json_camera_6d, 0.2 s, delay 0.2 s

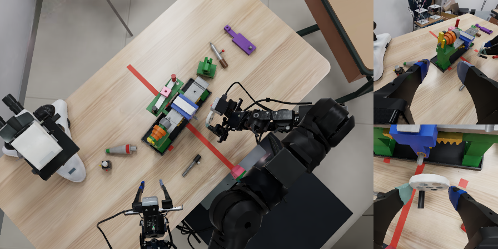R 88 -18 1367, -63 -5 77, 46 -83 33, 58. L -102 169 1176, -8 -88 47, 100 -8 2, 44. Camera 1402, 0 -23 -97
{"right": {"position": [0.088, -0.018, 1.367], "rotation": [-0.624, -0.558, -0.546, 0.456, -0.828, 0.325], "gripper": 0.058}, "left": {"position": [-0.102, 0.169, 1.176], "rotation": [-0.025, -0.470, -0.882, 0.996, -0.084, 0.017], "gripper": 0.044}}

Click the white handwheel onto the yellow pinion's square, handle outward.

{"right": {"position": [0.072, -0.008, 1.372], "rotation": [-0.491, -0.658, -0.571, 0.529, -0.746, 0.404], "gripper": 0.046}, "left": {"position": [-0.102, 0.169, 1.176], "rotation": [-0.023, -0.470, -0.882, 0.996, -0.084, 0.019], "gripper": 0.044}}
